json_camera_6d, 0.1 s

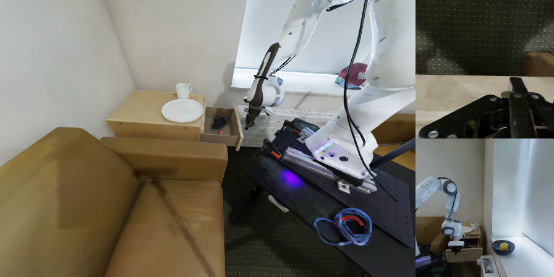R 269 -72 873, -14 73 67, -3 67 -74, 0. Camera 674, 6 -70 -72
{"arm": {"position": [0.269, -0.072, 0.873], "rotation": [0.989, 0.126, 0.075, -0.030, 0.671, -0.741], "gripper": 0.000}}

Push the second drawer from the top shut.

{"arm": {"position": [0.263, -0.071, 0.873], "rotation": [0.989, 0.129, 0.073, -0.033, 0.669, -0.742], "gripper": 0.000}}
